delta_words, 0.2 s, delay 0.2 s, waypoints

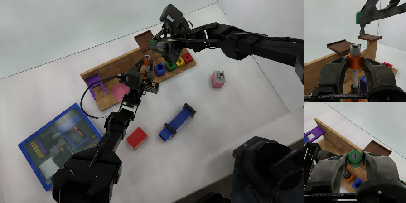R 0 546 414, -76 56 31, 37 -1 93, 27. L -25 624 391, 32 0 95, 95 0 -32, 27. Camera 763, -1 94 35, 100 1 0

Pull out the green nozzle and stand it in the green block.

R right 11 down 20 away 1 tipnear 3 tipright 1 close 27 L right 0 tipnear 1 close 27
